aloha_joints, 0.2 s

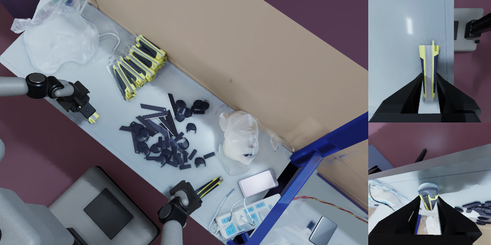R joints -58 59 -90 -102 -70 -10 -47, 397 -253 21, 36 -20 -91, 20 97 -14, 36. L joints -11 83 -34 -128 -4 23 -55, 339 260 25, -1 -23 -97, -100 0 1, 30. Camera 318 -282 1368, 17 17 -97, 71 -71 0
[-0.198, 1.446, -0.593, -2.236, -0.070, 0.407, -0.964, 0.33, -1.018, 1.028, -1.565, -1.782, -1.229, -0.171, -0.812, 0.40]

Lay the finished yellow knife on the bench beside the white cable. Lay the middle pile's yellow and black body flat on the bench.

[-0.188, 1.439, -0.594, -2.227, -0.085, 0.405, -0.950, 0.00, -1.018, 1.028, -1.565, -1.782, -1.229, -0.171, -0.812, 0.00]
